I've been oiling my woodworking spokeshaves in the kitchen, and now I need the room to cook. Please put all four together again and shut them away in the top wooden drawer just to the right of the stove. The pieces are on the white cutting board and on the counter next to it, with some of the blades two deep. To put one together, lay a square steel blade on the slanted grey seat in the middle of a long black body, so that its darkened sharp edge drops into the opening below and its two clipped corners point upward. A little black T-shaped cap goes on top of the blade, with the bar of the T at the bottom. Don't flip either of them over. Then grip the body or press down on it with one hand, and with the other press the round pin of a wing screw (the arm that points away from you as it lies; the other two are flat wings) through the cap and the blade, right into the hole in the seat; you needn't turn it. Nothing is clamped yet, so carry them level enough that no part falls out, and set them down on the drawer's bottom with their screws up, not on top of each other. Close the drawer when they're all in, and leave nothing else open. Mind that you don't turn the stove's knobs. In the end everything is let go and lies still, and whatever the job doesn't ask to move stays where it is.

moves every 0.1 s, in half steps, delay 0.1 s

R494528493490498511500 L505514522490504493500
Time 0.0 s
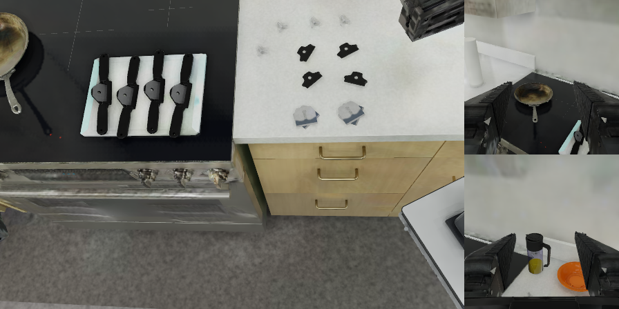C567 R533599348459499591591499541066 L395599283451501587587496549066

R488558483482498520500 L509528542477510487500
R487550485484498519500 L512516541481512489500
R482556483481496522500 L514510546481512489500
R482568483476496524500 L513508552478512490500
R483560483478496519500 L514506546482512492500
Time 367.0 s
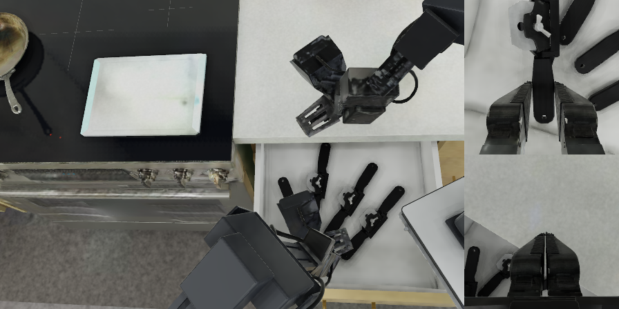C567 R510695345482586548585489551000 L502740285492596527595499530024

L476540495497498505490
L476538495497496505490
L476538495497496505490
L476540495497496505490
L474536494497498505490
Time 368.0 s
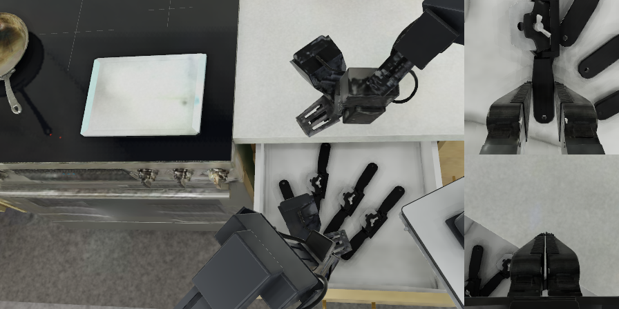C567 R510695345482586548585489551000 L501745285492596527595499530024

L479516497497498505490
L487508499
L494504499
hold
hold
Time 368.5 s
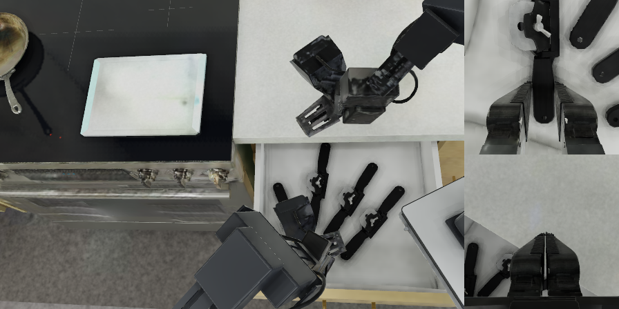C567 R510695345482586548585489551000 L499747285490596526595502532024

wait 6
L501502498
hold
hold
hold
L500502500502500501514
L500502500500500500511
L501502498500500500507
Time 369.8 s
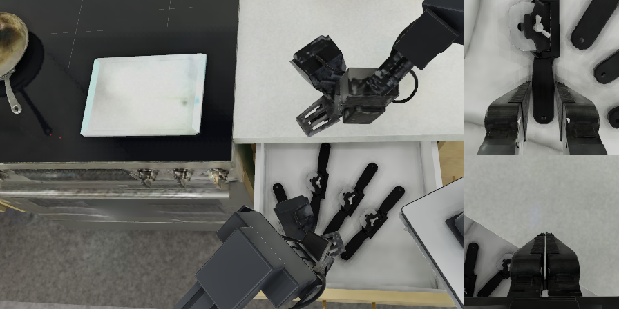C567 R510695345482586548585489551000 L499747285489596526595502532034

hold
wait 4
L500472500
L499444502
L501400503
L503372503
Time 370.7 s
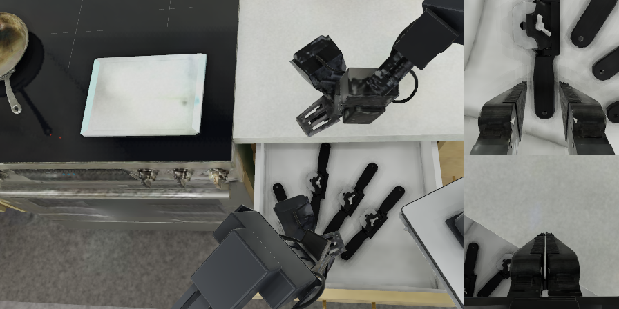C567 R510695345482586548585489551000 L499741285489596525595502531034

L504360502
L500358500
L497360503504502500500
L495362506507508499500
L489392515511522501500
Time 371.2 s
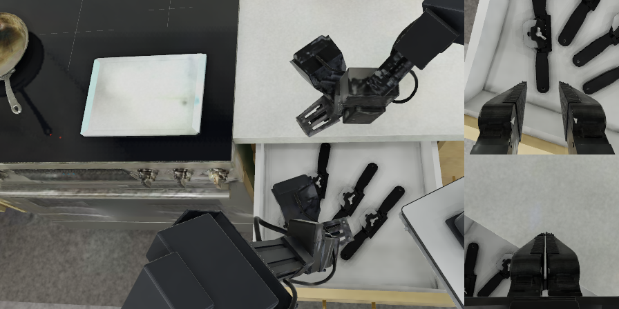C567 R510695345482586548585489551000 L500711286490596528596502528034

L485420522513532500500
L481448526517540501500
L480462533519540502500
L478470534519540502500
L480470535519542502500
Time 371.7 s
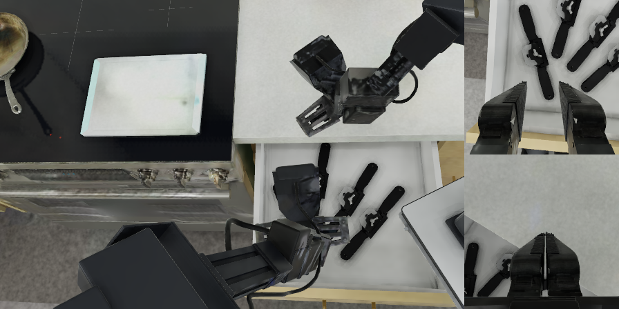C567 R510695345482586548585489551000 L498700291499591541600501500034

L485478524511528501500
L489486515506514501500
L490492507
L491494505
L494492504
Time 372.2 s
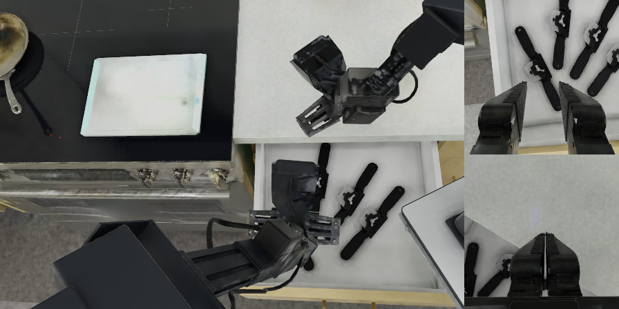C567 R510695345482586548585489551000 L497698293504589545599502487034

L493492506
L492494503
L495498502
hold
hold
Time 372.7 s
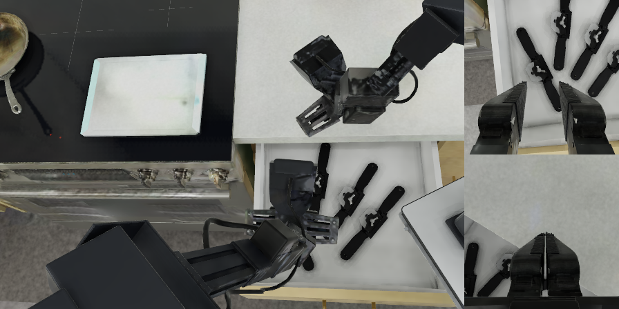C567 R510695345482586548585489551000 L496697293504589545599502488034

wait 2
L476498518500490500500
L451496535501482498500
L432494548501474498500
L449498534500482500500
L453496531500484500500
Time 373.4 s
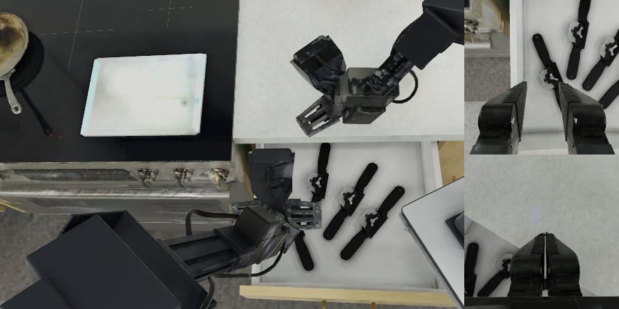C567 R510695345482586548585489551000 L486697300499589545600501500034

L447496533501482498500
L432494541501478498500
L448496531500484500500
L448496527500484500500
L443494527502482501500
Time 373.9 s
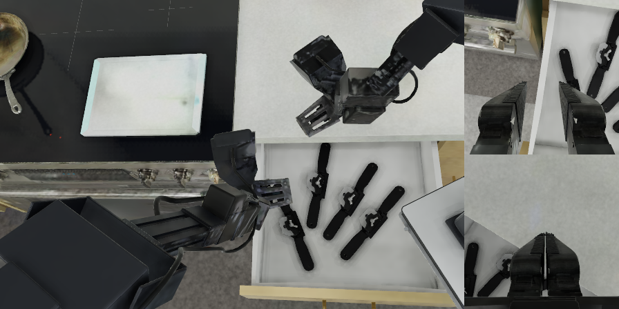C567 R510695345482586548585489551000 L475696306494589545599500513034

L429494533503478499500
L446496526500484500500
L444496520500484500500
L441496519500482500500
L426494525503478499500
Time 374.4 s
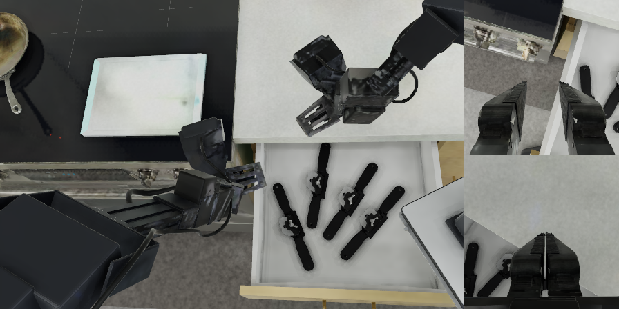C567 R510695345482586548585489551000 L462695312488589544596500527034

L443498518502484501500
R496504471497502501500 L445496514502484501500
R489508442496506500500 L439496513500482500500
R484508420495508502500 L424496516501478498500
R485504442 L441496512502484501500
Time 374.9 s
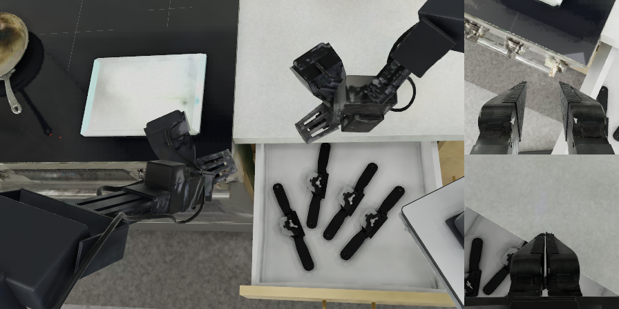C567 R509696338483587546587491549000 L447695316481589543591499541034

R489506442497506501500 L441496508502484501500
R490506436497508501500 L438496504502484501500
R485508418496506500500 L420494507502478501500
R491506439 L438496504500484500500
R494508442 L442496502500484500500
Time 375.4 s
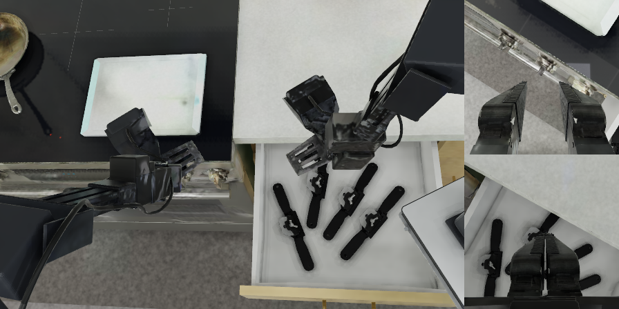C567 R505697324483588545588493547000 L432694317475588540584499554034

R494510433501506498500 L437496502500482500500
R488510417501504498500 L424496502502478501500
R493508439 L441496503502484501500
R494506442500504500500 L471494506502492501500
R495508436 L496494509
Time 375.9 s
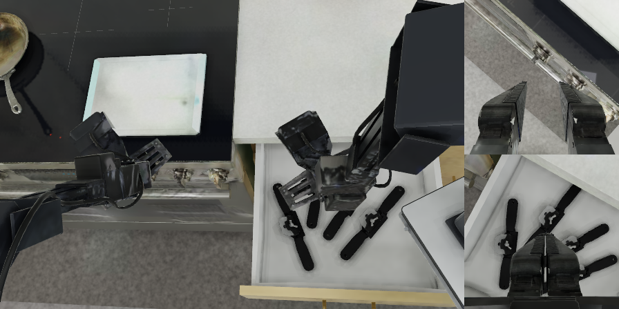C567 R503699311485588546590492543000 L420694316471588537577499564034

R490510418500502500500 L502494510
R489506442 L502494510
R487506443501504503500 L502494510
R487508439502506505500 L502494510
R482510419502504505500 L502496510
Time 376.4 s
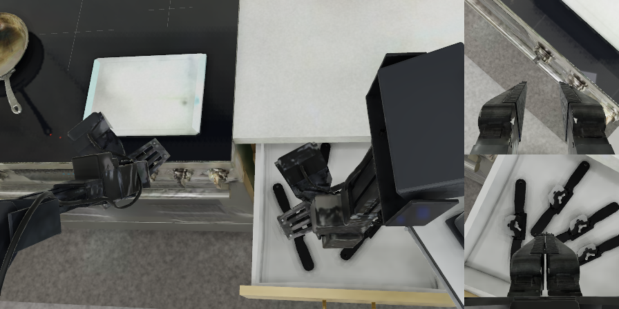C567 R502701297486588546591493541000 L420694316471588537577499564034

R486506440 L503498508
R497506441501506503500 L500498504
R505510436503510503500
R509512418503508503500
R506508439
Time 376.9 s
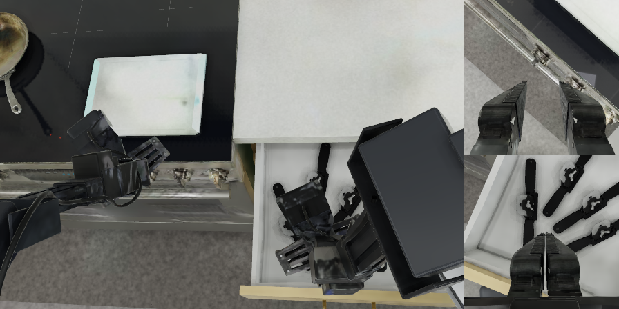C567 R502702283486587548592494538000 L420693317470588537577499564034

R509508442501508503500
R512510437503514503500
R516512419503514503500
R511508439501510503500
R512508442500514504500
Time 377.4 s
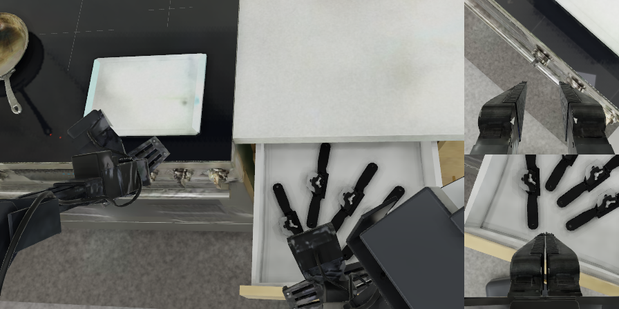C567 R504704269488586550595495531000 L420693317470588537577499564034

R516510437499520506500
R520512419497520505500
R514508441498512504500
R514508441497518503500
R516510432496524505500
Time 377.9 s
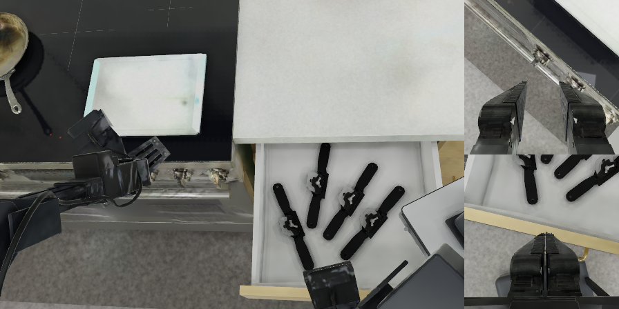C567 R508706257493586550598498518000 L420693317470588537577499564034

R517512420496528505500
R518532427496524505500
R517552440494524504500
R513556453495520502500
R506564472495510502500
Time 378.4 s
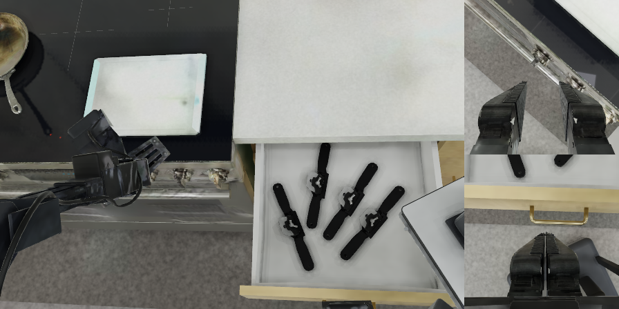C567 R512714245500587549600500499000 L420693317470588537577499564034

R502574490
R500576500
R497554501
R496546500
R495542502
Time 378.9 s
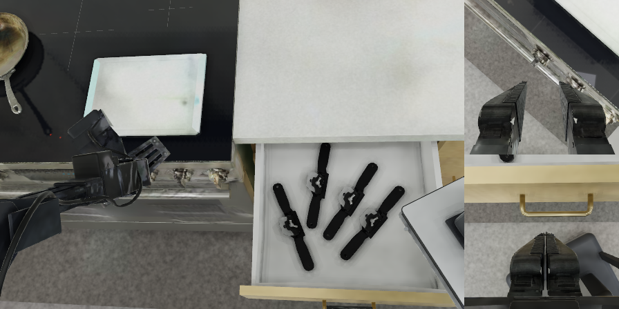C567 R513728244500588548600501498000 L420693317470588537577499564034

R495540502
R495532502
R495526502
R495522502
R496518500
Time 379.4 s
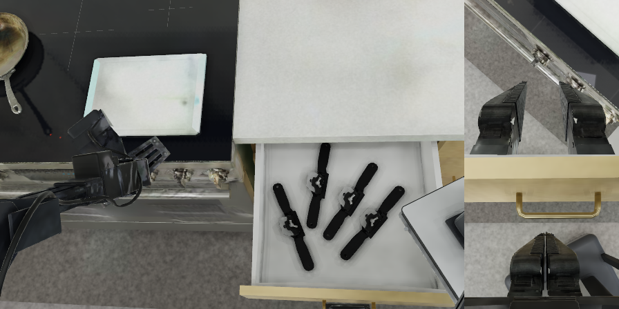C567 R513735245500588548600501498000 L420693317470588537577499564034

R496516500
R496516500
R496518500
R495510497
R493504497
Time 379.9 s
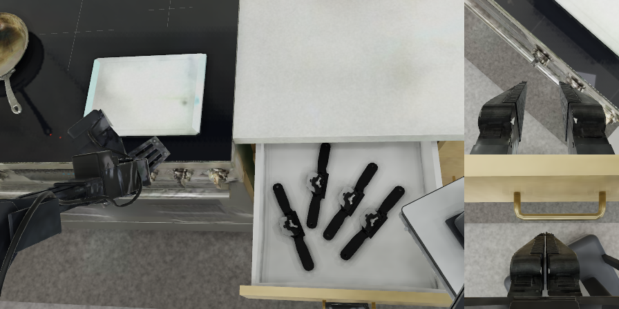C567 R513739246500588547600501498000 L420693317470588537577499564034

R495500497
hold
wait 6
R500500515
R503500532
R504500548
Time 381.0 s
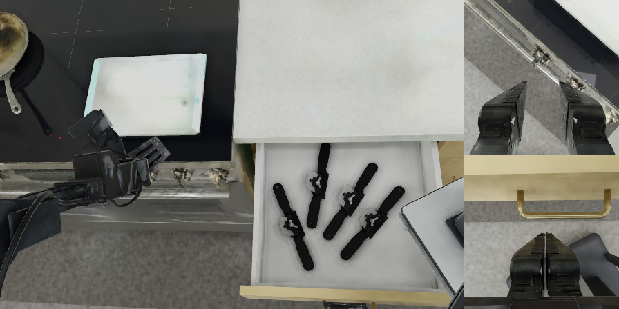C567 R511739247499589546600502498000 L420693317470588537577499564034

R509498557503500499500
R511498571
R512496592
R514494579505502494500
R515494582505502494500
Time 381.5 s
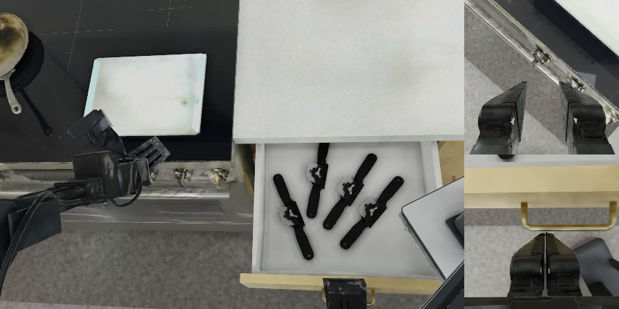C567 R511739258498589546600503497000 L420693317470588537577499564034

R516496585
R516496576
R519496584503500495500
R520496591504500495500
R521496583504500495500
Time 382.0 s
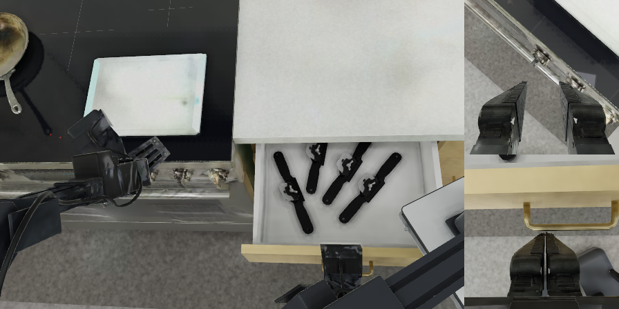C567 R511739272498589545600504497000 L420693317470588537577499564034

R523496588505500494500
R524496591505498494500
R523498579504500495500
R524496582504502495500
R526496587503500495500
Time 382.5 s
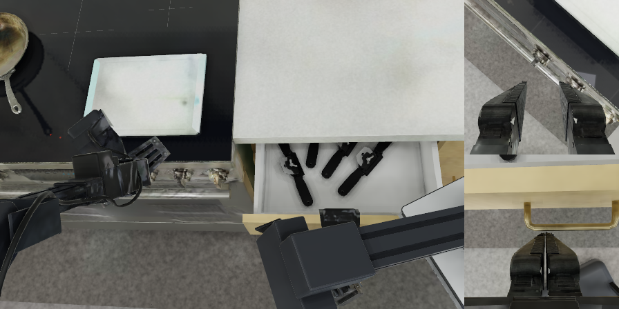C567 R512739288498589546600504497000 L420693317471588537577499564034

R523496575
R525496580
R526496582
R525498569
R527498574
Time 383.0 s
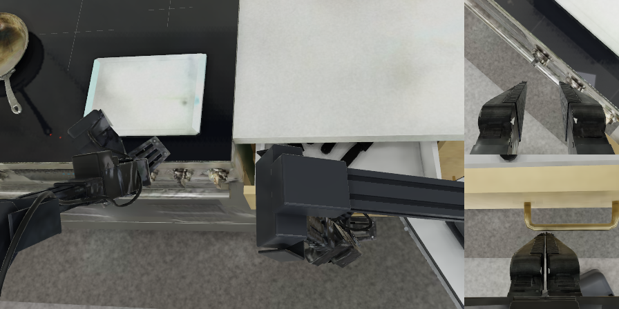C567 R512739304498589546600504497000 L420693317471588537577499564034

R526498578
R523496568
R523496575
R514494579
R509494566
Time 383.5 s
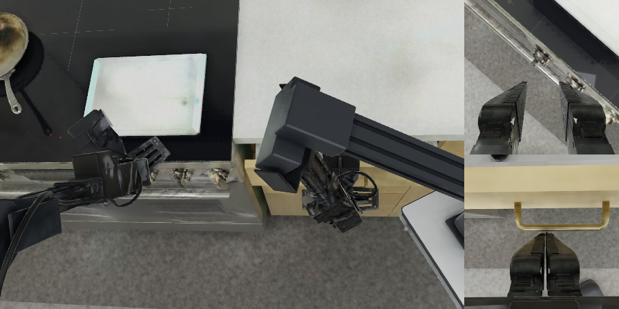C567 R516740317500589546600501499000 L420693317471588537577499564034

R504492568
R502492567
R498492561
R498492556
R500492548
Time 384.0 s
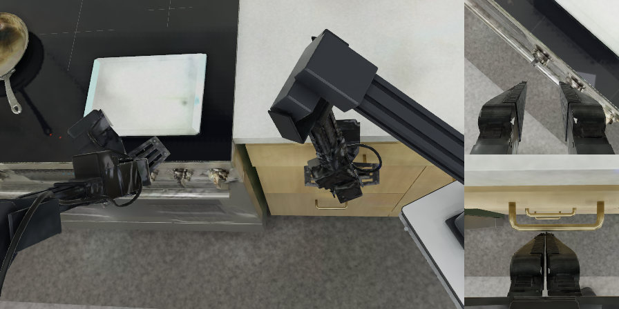C567 R517740329501589546600500498000 L420693317471588537577499564034

R497492545
R496492531
R494492522
R493492519
R493492519
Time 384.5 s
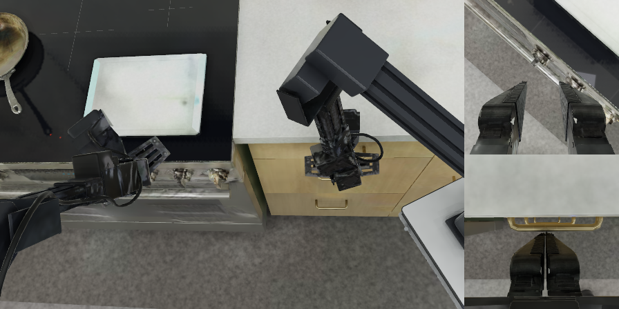C567 R518740332501589545600500498000 L420693317471588537577499564034

R494490517
R494490517
R493478492
R491466463
R489456438
R494470442
